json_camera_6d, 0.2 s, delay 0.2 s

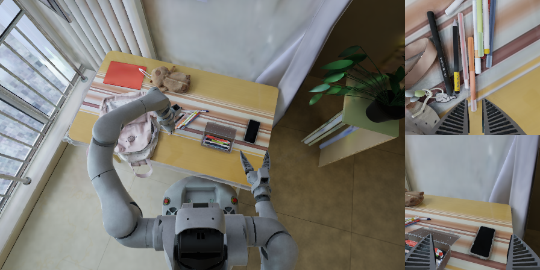R 255 89 1115, -1 -75 66, 100 -1 0, 119. L -187 -24 1320, 0 33 94, 72 66 -23, 23. Camera 1277, 1 -33 -94
{"right": {"position": [0.255, 0.089, 1.115], "rotation": [-0.001, -0.663, -0.749, 1.000, -0.006, 0.004], "gripper": 0.119}, "left": {"position": [-0.187, -0.024, 1.320], "rotation": [0.694, -0.680, 0.237, 0.720, 0.656, -0.227], "gripper": 0.023}}

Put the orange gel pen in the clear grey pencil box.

{"right": {"position": [0.255, 0.089, 1.115], "rotation": [-0.001, -0.663, -0.749, 1.000, -0.006, 0.004], "gripper": 0.119}, "left": {"position": [-0.188, -0.024, 1.326], "rotation": [0.688, -0.685, 0.238, 0.725, 0.652, -0.221], "gripper": 0.024}}
